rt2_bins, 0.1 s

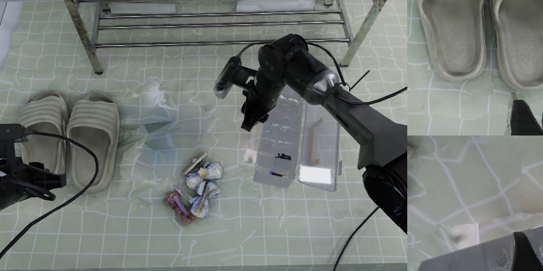R 401 -63 86, 10 5 -99, 87 -48 6, 23. L 237 336 168, 50 0 -86, 2 -100 1, 20. Camera 9 49 761, 45 0 -89, -1 -100 0

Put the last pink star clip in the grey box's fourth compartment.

0 121 136 128 129 130 122 194 128 128 128 128 128 128 206
